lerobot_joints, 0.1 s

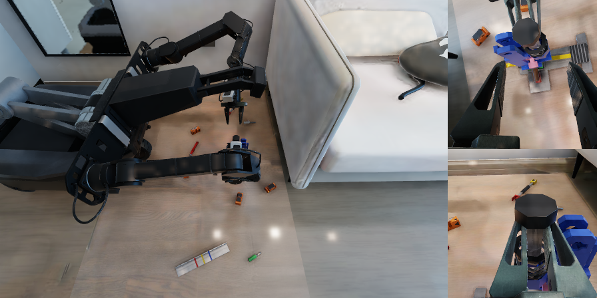R joints 24 97 -57 -42 65 -71, 314 -34 224, 0 100 -1, 100 0 0, 14. L joints -61 79 -53 -16 14 92, 302 27 286, 5 -71 -70, -95 17 -25, 50. Camera 287 -663 980, -2 61 -79, 100 5 1
{"right_j1.pos": 24.1, "right_j2.pos": 97.3, "right_j3.pos": -56.7, "right_j4.pos": -42.3, "right_j5.pos": 64.8, "right_j6.pos": -71.5, "right_grip.pos": 14, "left_j1.pos": -60.8, "left_j2.pos": 78.6, "left_j3.pos": -53.3, "left_j4.pos": -15.9, "left_j5.pos": 14.4, "left_j6.pos": 91.9, "left_grip.pos": 50}

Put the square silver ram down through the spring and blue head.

{"right_j1.pos": 24.0, "right_j2.pos": 97.4, "right_j3.pos": -57.3, "right_j4.pos": -41.2, "right_j5.pos": 65.5, "right_j6.pos": -72.0, "right_grip.pos": 0, "left_j1.pos": -60.8, "left_j2.pos": 78.6, "left_j3.pos": -53.3, "left_j4.pos": -15.9, "left_j5.pos": 14.4, "left_j6.pos": 91.9, "left_grip.pos": 50}
